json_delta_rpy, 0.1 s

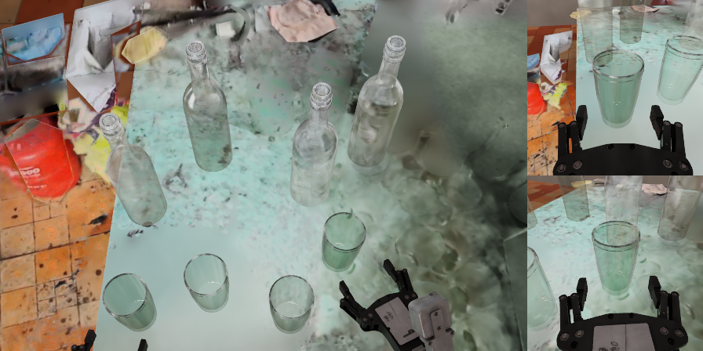R 418 -143 85, 88 44 -17, 44 -90 0, 70. L 318 222 82, 97 -15 -18, -15 -99 0, 70. Camera 145 0 862, 50 2 -86, 2 -100 -1

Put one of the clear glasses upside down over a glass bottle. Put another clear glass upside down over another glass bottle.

{"right": {"position": {"x": 9.9, "y": 5.5, "z": -9.8}}, "left": {"position": {"x": 8.2, "y": -1.7, "z": -8.5}, "rotation": {"roll": 0.1, "pitch": 0.0, "yaw": -0.1}}}
